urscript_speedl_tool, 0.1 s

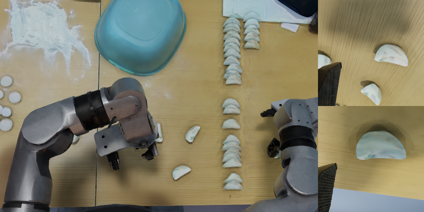R 381 822 45, 7 93 -35, 97 2 26, 69. L 46 779 67, 14 99 -6, -29 10 95, 68. Camera 865, 10 98 17, 99 -10 0

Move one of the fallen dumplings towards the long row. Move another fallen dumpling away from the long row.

speedl(in_tool([0.000, 0.000, 0.000, 0.00, 0.00, 0.00]), a=5) # right
rq_move(44) # right
speedl(in_tool([-0.082, -0.005, 0.078, -0.04, 0.21, 0.30]), a=5) # left
rq_move(45) # left
